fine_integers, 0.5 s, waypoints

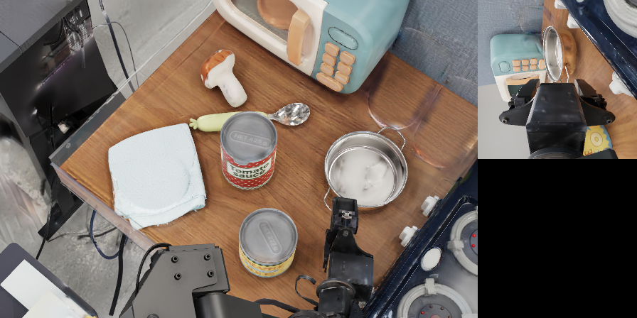R 333 -76 54, 79 48 -37, -31 -19 -93, 48. Camera 39 -178 852, 32 28 -91, 65 -76 0
33305,-7558,5397,-17548,9820,-6700,4752

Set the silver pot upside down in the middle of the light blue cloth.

35374,-6185,4608,-17587,9895,-6606,469
